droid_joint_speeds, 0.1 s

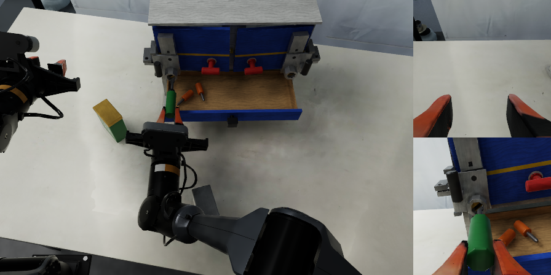R joints 66 133 -81 75 -67 -32, 349 121 148, 99 14 -9, 13 -98 -18, 21. L joints 6 68 -39 18 5 -11, 372 362 234, 88 12 -46, 8 -99 -11, 46. Camera 6 -3 704, 47 6 -88, 14 -99 1

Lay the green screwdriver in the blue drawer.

[-0.01, 0.02, -0.03, 0.00, 0.01, -0.01, 0.94, 0.00, 0.00, 0.00, -0.01, 0.00, 0.01, 0.54]
